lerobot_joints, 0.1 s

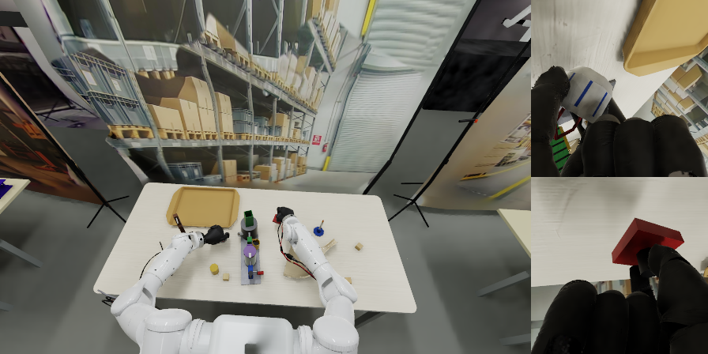R joints -49 -69 41 -67 -36 19 14, 633 -92 110, 24 66 -71, -93 36 2, 15, tips 18 -125 200, 17 -150 193, -3 -123 128, 10 -123 116, 29 -121 107. L joints 64 -42 -47 -73 90 -30 27, 514 212 68, 16 -26 -95, 68 -67 30, 40, tips -9 119 223, -9 168 206, -14 122 126, 0 125 114, 14 123 106. Camera -74 -20 1255, 66 1 -75, 5 -100 3
{"right_j1.pos": -48.7, "right_j2.pos": -68.7, "right_j3.pos": 40.7, "right_j4.pos": -66.7, "right_j5.pos": -35.9, "right_j6.pos": 19.0, "right_j7.pos": 14.3, "right_grip.pos": 16, "right_thumb_x.pos": 17.6, "right_thumb_y.pos": -124.7, "right_thumb_z.pos": 199.5, "right_index_x.pos": 17.1, "right_index_y.pos": -150.4, "right_index_z.pos": 193.2, "right_middle_x.pos": -3.3, "right_middle_y.pos": -123.2, "right_middle_z.pos": 128.0, "right_ring_x.pos": 9.8, "right_ring_y.pos": -123.2, "right_ring_z.pos": 116.2, "right_little_x.pos": 29.2, "right_little_y.pos": -121.0, "right_little_z.pos": 107.3, "left_j1.pos": 64.5, "left_j2.pos": -42.3, "left_j3.pos": -46.7, "left_j4.pos": -73.0, "left_j5.pos": 89.7, "left_j6.pos": -30.2, "left_j7.pos": 27.2, "left_grip.pos": 44, "left_thumb_x.pos": -9.4, "left_thumb_y.pos": 118.8, "left_thumb_z.pos": 223.2, "left_index_x.pos": -8.8, "left_index_y.pos": 167.8, "left_index_z.pos": 206.0, "left_middle_x.pos": -13.9, "left_middle_y.pos": 122.4, "left_middle_z.pos": 125.7, "left_ring_x.pos": -0.2, "left_ring_y.pos": 124.9, "left_ring_z.pos": 114.2, "left_little_x.pos": 14.3, "left_little_y.pos": 123.2, "left_little_z.pos": 105.6}

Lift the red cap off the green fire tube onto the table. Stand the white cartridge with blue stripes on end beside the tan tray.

{"right_j1.pos": -49.5, "right_j2.pos": -71.8, "right_j3.pos": 41.1, "right_j4.pos": -60.5, "right_j5.pos": -36.2, "right_j6.pos": 20.3, "right_j7.pos": 9.8, "right_grip.pos": 10, "right_thumb_x.pos": 17.3, "right_thumb_y.pos": -124.7, "right_thumb_z.pos": 199.6, "right_index_x.pos": 17.0, "right_index_y.pos": -150.5, "right_index_z.pos": 193.2, "right_middle_x.pos": -3.3, "right_middle_y.pos": -123.2, "right_middle_z.pos": 127.9, "right_ring_x.pos": 9.8, "right_ring_y.pos": -123.2, "right_ring_z.pos": 116.2, "right_little_x.pos": 29.2, "right_little_y.pos": -121.0, "right_little_z.pos": 107.3, "left_j1.pos": 65.7, "left_j2.pos": -43.2, "left_j3.pos": -48.1, "left_j4.pos": -72.2, "left_j5.pos": 85.2, "left_j6.pos": -31.0, "left_j7.pos": 25.1, "left_grip.pos": 36, "left_thumb_x.pos": -9.6, "left_thumb_y.pos": 118.7, "left_thumb_z.pos": 223.2, "left_index_x.pos": -8.9, "left_index_y.pos": 167.9, "left_index_z.pos": 206.0, "left_middle_x.pos": -13.9, "left_middle_y.pos": 122.4, "left_middle_z.pos": 125.7, "left_ring_x.pos": -0.2, "left_ring_y.pos": 124.9, "left_ring_z.pos": 114.2, "left_little_x.pos": 14.3, "left_little_y.pos": 123.2, "left_little_z.pos": 105.6}
